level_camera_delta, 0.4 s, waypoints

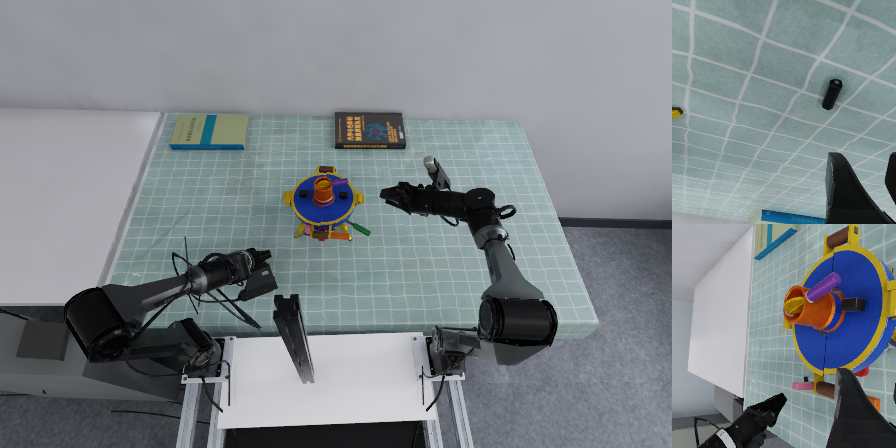R 139 698 507, -75 48 45, 56 82 6, 25. L -229 872 415, -14 86 50, -94 5 -35, 26. Camera 968, 1 85 52, 100 -2 0

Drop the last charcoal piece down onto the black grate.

R500500500500500500501 L498518508496507505501
